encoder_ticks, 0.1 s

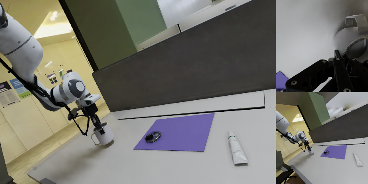R joints 25 34 5 -113 -9 148 71, 535 309 98, 1 0 -100, 59 81 0, 8. Camera 111 -434 382, 72 66 -20, 55 -73 -40
2330,2437,2110,766,1948,3729,2861,8

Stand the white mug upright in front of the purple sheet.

2326,2431,2116,771,1954,3710,2855,0
